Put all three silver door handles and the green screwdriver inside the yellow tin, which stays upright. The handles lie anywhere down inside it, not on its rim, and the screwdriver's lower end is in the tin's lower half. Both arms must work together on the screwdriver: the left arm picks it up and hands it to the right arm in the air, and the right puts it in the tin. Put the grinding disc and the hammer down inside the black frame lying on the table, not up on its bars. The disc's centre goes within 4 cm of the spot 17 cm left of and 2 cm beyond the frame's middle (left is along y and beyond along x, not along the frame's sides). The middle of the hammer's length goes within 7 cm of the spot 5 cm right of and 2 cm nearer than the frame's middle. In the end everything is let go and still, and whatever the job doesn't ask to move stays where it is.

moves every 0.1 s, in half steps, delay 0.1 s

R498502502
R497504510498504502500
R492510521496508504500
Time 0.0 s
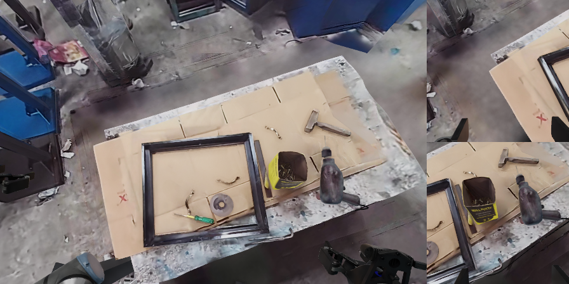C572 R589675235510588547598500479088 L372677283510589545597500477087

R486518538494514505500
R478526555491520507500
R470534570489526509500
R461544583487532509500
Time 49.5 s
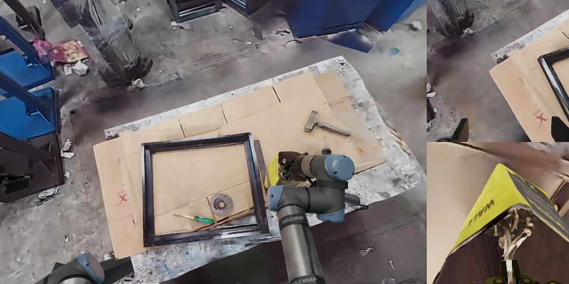C572 R580749306479595525422500437009 L371677283510589545597500477087

R500496500500500500516
R500494500500500500516
R500492500500500500516
R500474500500500500514
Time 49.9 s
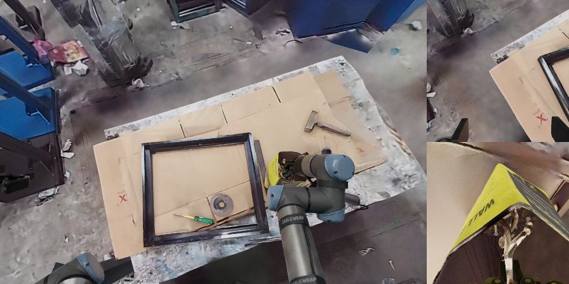C572 R580749306479595525422500437018 L371677283510589545597500477087

R500456500
R500424500
R500396500
R500374498
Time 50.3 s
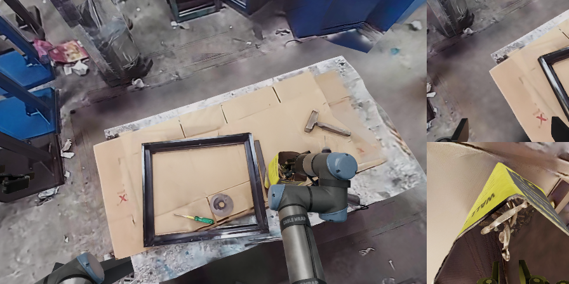C572 R580744306479595525422499437025 L371677283510589545597500477087

R500360498
R500370498
R500384498
R500418498
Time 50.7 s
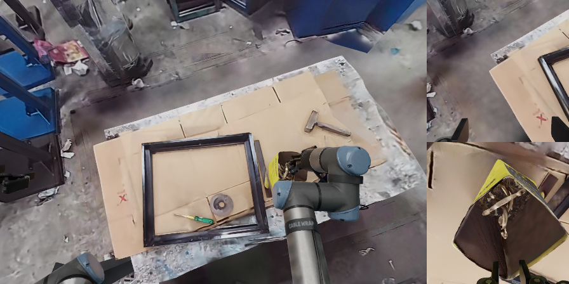C572 R580729306479595525422499437025 L371677283510589545597500477087

R500448498
R500470500
R500486500
R500494500
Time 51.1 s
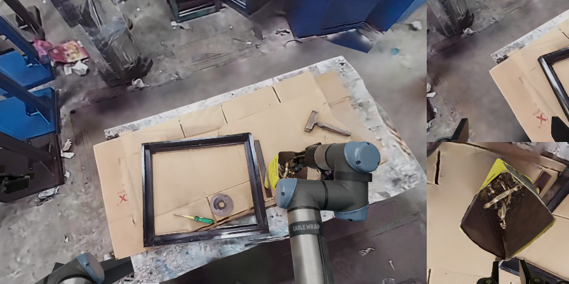C572 R580721306479595525422500437025 L371677283510589545597500477087

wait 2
R500506500
R500506500
R500506500
R500504500
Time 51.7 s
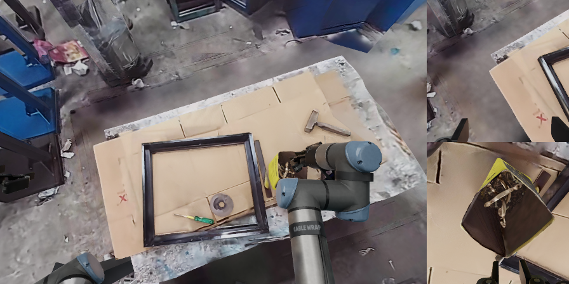C572 R580720306479595525422500437025 L371677283510589545597500477087

hold
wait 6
L502500504500504500500
L514502515498512500500
L530504531496526500500
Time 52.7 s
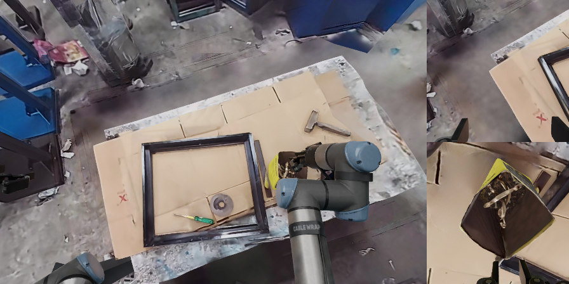C572 R580721306479595525422499437026 L372677283511589545597500477087

L550508551494544501500
L574514570492564499500
L602524589492582499500
L633538606490598497500
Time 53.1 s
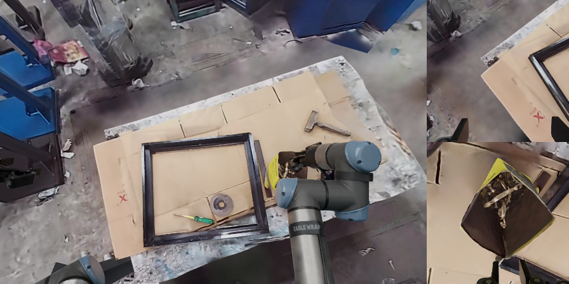C572 R580720306479595525422500437026 L377678288517590540592499462087

L666554616489612495500
L701574621491626493500
L736596617491636491500
L693580587495606492500
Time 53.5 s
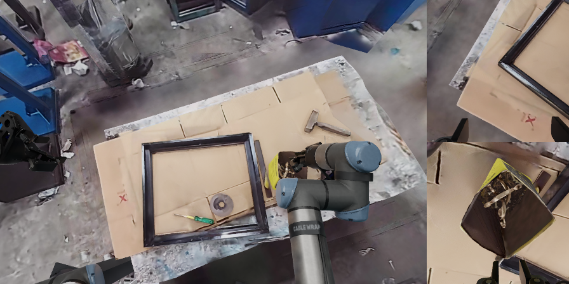C572 R580720306479595525422500437026 L395683302534591525566496425087

L720600576495610491500
L748622559494616487500
L704602542497592488500
L740628526496604484500
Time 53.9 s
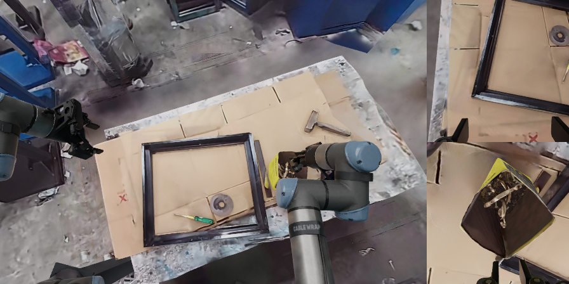C572 R580720306479595525422500437026 L421695312544590503524492403087

L680598512497576488500
L721628494496588484500
L756660470494600481500
L714634468494582483500
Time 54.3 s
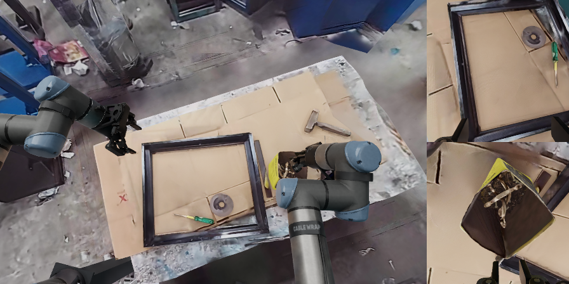C572 R580720306479595525422500437026 L446709315547587484486490402087

L743662441494592479500
L680622450494568485500
L705650421494578481500
L652614437494558485500
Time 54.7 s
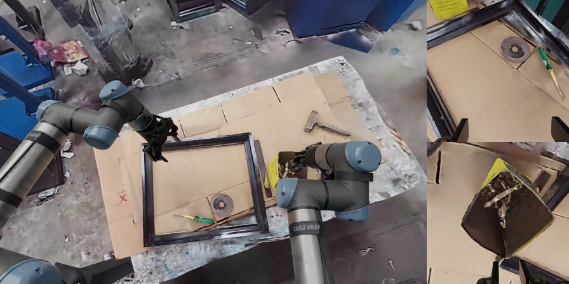C572 R580720306479595525422500437026 L474727310544583465451490413087

L679642408494568481500
L694664380492574479500
L657636396492560483500
L663650377492564481500
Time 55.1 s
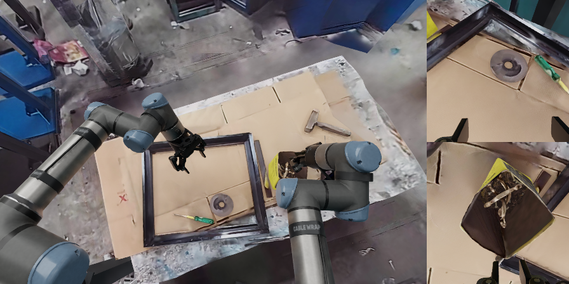C572 R580720306479595525422500437026 L495743299539578451428492431087

L652650368490560481500
L642648363490558481500
L623632372492552483500
L591604397492540487500
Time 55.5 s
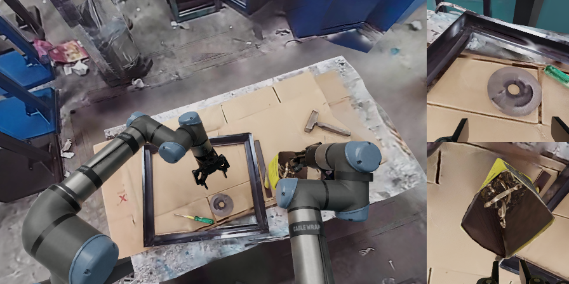C572 R580720306479595525422500437026 L513761285531574440413496451087

L559568429495526491500
L534540458497516494500
L518522478498508498500
L509510489
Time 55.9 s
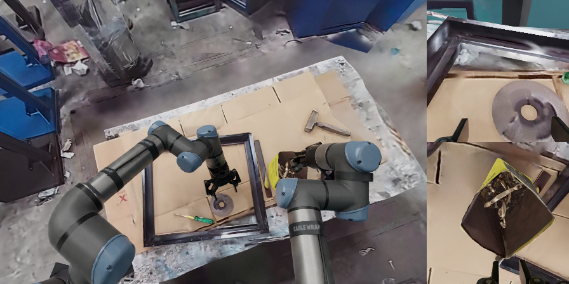C572 R580720306479595525422500437026 L522770275526571434407500463087

L503506494
L502502496
hold
hold
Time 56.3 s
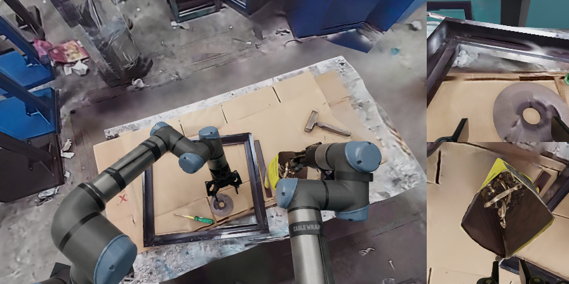C572 R580720306479595525422500437026 L523771274525570434407499464087

hold
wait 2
L500502500500500500463
L500502498500500500463
L502504496500500500463
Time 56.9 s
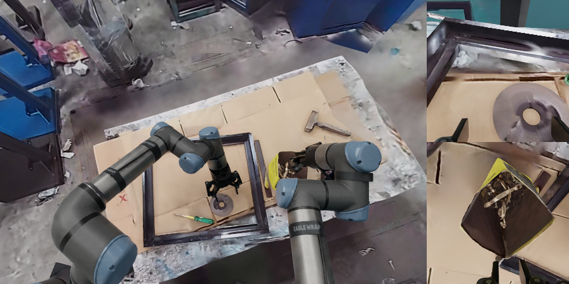C572 R580720306479595525422500437026 L523771273525570433407499465087

L502504496
L501506494500500500471
L501506492500500500485
L501506492
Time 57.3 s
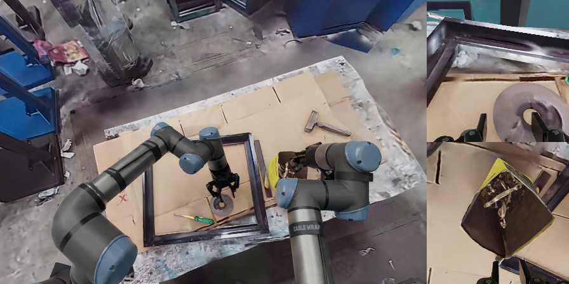C572 R580720306479595525422500437026 L523772273525571434406499465051

L503504492
L503504492
L503504492
L503504492
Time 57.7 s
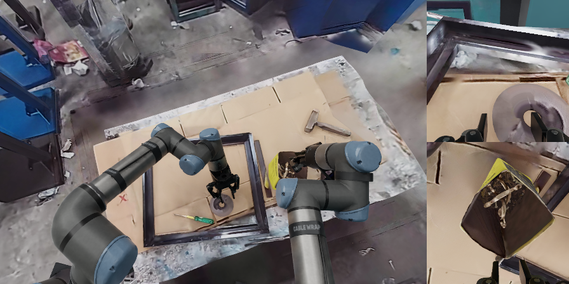C572 R580720306479595525422500437026 L523773272525571434406499465050

L503504492
L503502492
L503502492
L501502494
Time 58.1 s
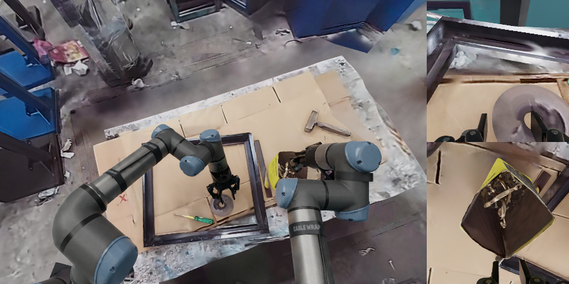C572 R580720306479595525422500437026 L523773271525571434406499465050

L501502494
L501502494
L501502494
L501502494
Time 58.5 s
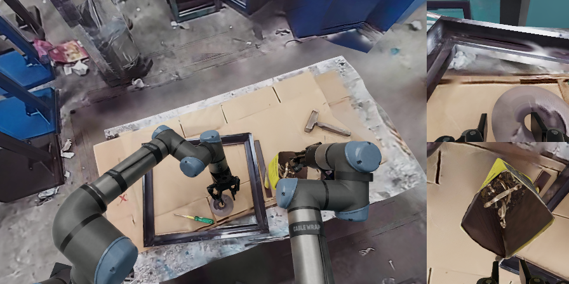C572 R580720306479595525422500437026 L524774271525571434406499465050

L503504494
L503504494
L503504494
L501504494
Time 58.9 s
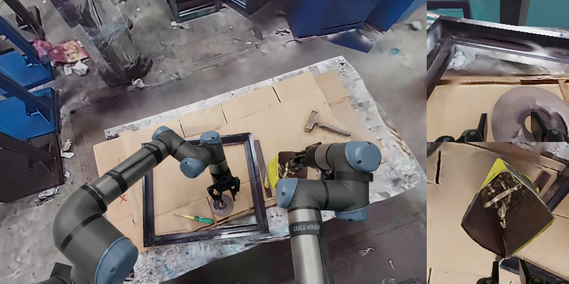C572 R580720306479595525422500437026 L524774270525571434406499465050

L501504494
L501504494
L501504494
L501506494
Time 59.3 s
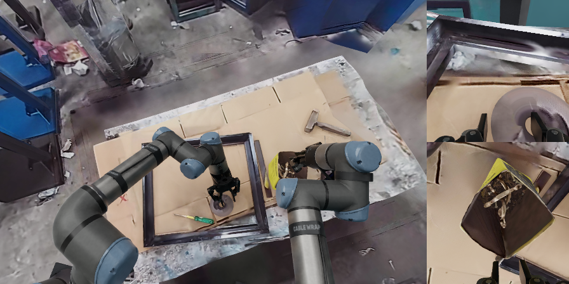C572 R580720306479595525422500437026 L524775270525571434406499465050

L501506494
L501506494
L502506496
L502506496
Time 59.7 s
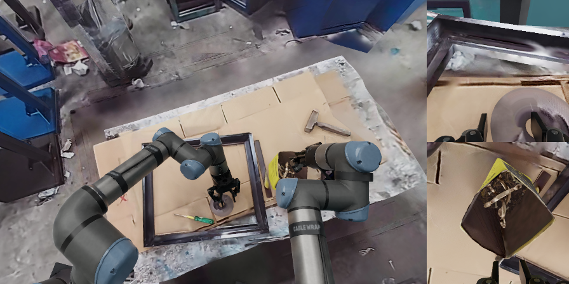C572 R580720306479595525422500437026 L524776269525571434406500465050

L502506498
L502506498
L500500500
hold
L500498500
L498496500
hold
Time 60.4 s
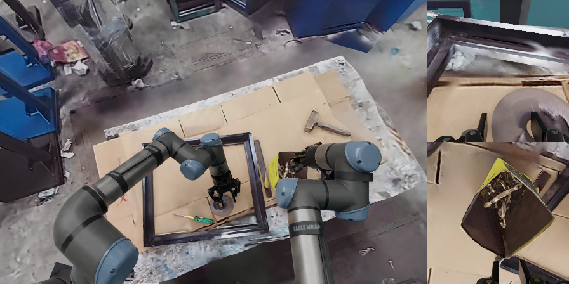C572 R580720306479595525422500437026 L524776269525571434406500465050

hold
L500498498
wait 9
L500500500500500500460
L500500500500500500460
